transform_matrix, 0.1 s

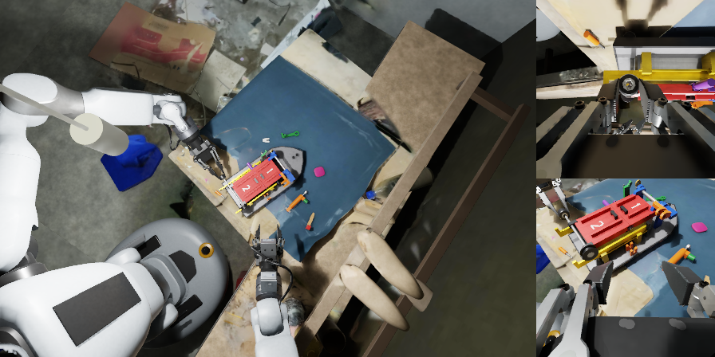R 443 -74 136, 46 63 -63, 81 -58 1, 59. L 410 184 62, 0 -83 -56, 100 -1 2, 25. Camera 463 -40 1087, 8 11 -99, 81 -59 0
right matrix: 0.361 0.814 0.456 0.443 0.514 -0.581 0.631 -0.074 0.778 0.007 -0.628 0.136; gripper: 0.059
left matrix: 0.028 1.000 0.003 0.410 0.564 -0.013 -0.826 0.184 -0.825 0.025 -0.564 0.062; gripper: 0.025

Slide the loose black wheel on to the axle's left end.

right matrix: 0.361 0.814 0.456 0.443 0.513 -0.581 0.631 -0.074 0.778 0.006 -0.628 0.136; gripper: 0.060
left matrix: 0.036 0.999 -0.001 0.410 0.569 -0.021 -0.822 0.181 -0.821 0.029 -0.570 0.061; gripper: 0.000
